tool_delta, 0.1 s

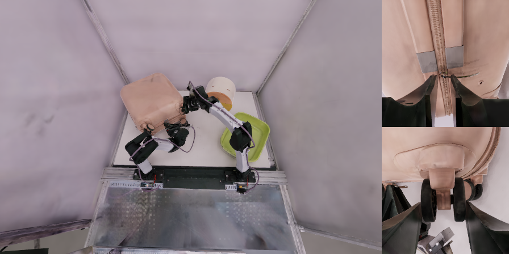R -36 765 567, -63 64 45, 77 42 49, 48. L -170 845 492, -39 16 91, 3 99 -16, 13. Camera 969, 0 87 49, 100 0 0

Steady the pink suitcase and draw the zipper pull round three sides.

R482484513520478519456 L545497504508508496487
